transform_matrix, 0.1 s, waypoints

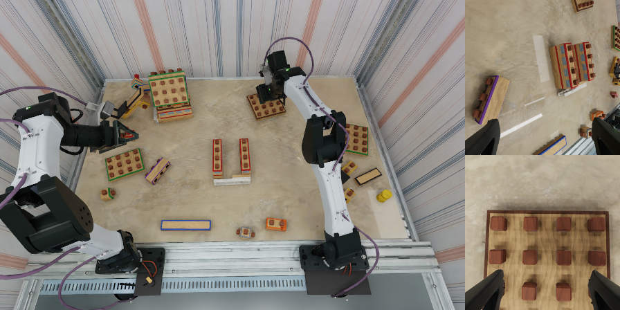R 600 -148 62, 49 15 -86, 29 -96 0, 62. L 302 295 217, 34 -66 -67, -15 -74 65, 69. Camera -113 -6 845, 49 0 -87, -2 -100 -1
right matrix: 0.825 0.289 0.486 0.600 0.248 -0.957 0.149 -0.148 0.508 -0.002 -0.861 0.062; gripper: 0.062
left matrix: 0.930 -0.151 0.336 0.302 0.118 -0.742 -0.660 0.295 0.349 0.653 -0.672 0.217; gripper: 0.069

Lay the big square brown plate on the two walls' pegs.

right matrix: 0.827 0.296 0.478 0.607 0.254 -0.955 0.152 -0.147 0.501 -0.004 -0.865 0.036; gripper: 0.063
left matrix: 0.931 -0.156 0.329 0.302 0.109 -0.742 -0.661 0.295 0.348 0.652 -0.674 0.217; gripper: 0.070
